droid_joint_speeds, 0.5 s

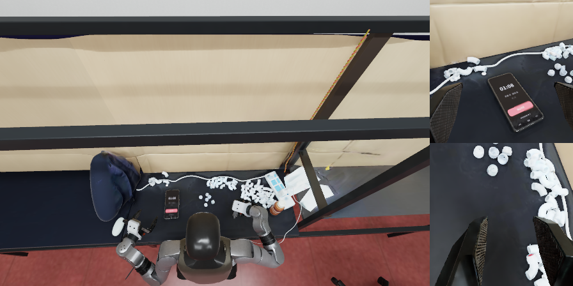R joints 3 -50 -13 -44 3 38 65, 226 -147 126, 44 56 -70, 90 -30 32, 38. L joints 15 17 73 -38 -21 44 -83, 168 273 184, 89 -39 -23, -39 -92 4, 82. Camera -81 -13 1233, 53 -3 -85, -1 -100 2

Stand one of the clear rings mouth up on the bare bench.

[-1.59, 0.20, 1.72, 0.59, -0.53, 0.26, 0.27, 0.55, 0.00, 0.00, 0.00, 0.00, 0.00, 0.00, 0.00, 0.00]
